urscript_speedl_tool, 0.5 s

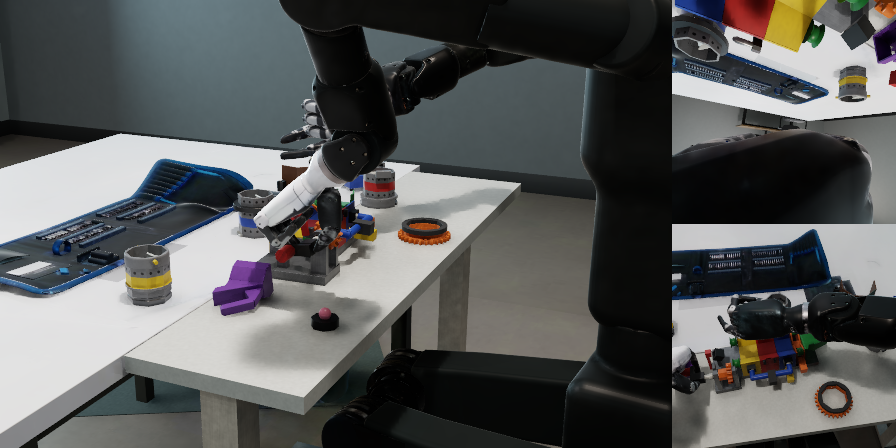R -75 286 1279, -88 48 0, 6 11 -99, 63, tips -34 77 169, -36 156 179, -33 94 115, -52 95 113, -70 99 108. L -38 401 1145, 19 93 32, -91 5 41, 17, tips 4 94 163, 5 136 175, 14 99 111, 32 102 111, 50 107 111. Camera 466, 0 30 95, 100 0 0

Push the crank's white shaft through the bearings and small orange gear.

speedl(in_tool([0.000, 0.000, 0.000, 0.00, 0.00, 0.00]), a=5) # right
rq_move(51) # right
set_thumb([0.000, 0.000, 0.000]) # right
set_index([0.000, 0.000, 0.000]) # right
set_middle([0.000, 0.000, 0.000]) # right
set_ring([0.000, 0.000, 0.000]) # right
set_little([0.000, 0.000, 0.000]) # right
speedl(in_tool([0.001, 0.006, 0.007, 0.20, -0.21, 0.01]), a=5) # left
rq_move(255) # left
set_thumb([0.000, 0.000, 0.000]) # left
set_index([0.000, 0.000, 0.000]) # left
set_middle([0.000, 0.000, 0.000]) # left
set_ring([0.000, 0.000, 0.000]) # left
set_little([0.000, 0.000, 0.000]) # left
